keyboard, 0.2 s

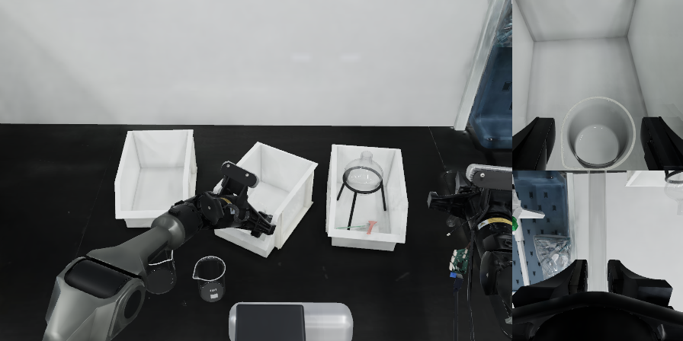R 356 591 643, 12 14 98, -99 1 12, 17. L -6 782 758, 48 62 62, 80 -1 -60, 54. Camera 843, 0 66 75, 100 0 0

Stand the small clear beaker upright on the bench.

R> x17 L> x11
